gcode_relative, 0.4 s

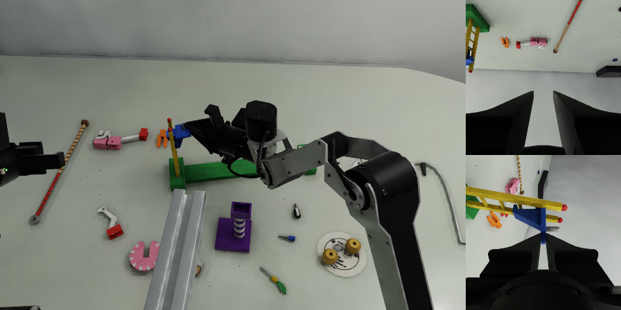R 445 102 156, 45 88 -13, -7 18 98, 6. L 260 326 262, 81 11 -57, -14 99 0, 25. Camera -122 -37 708, 66 5 -75, 8 -100 0

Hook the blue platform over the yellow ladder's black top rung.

T1 G91 G1 X-0.5 Y-0.3 Z-3.2 A3.3 B0.8 C0.0 S0.0
T2 G91 G1 X0.0 Y0.0 Z0.0 A0.0 B0.0 C0.0 S25.5
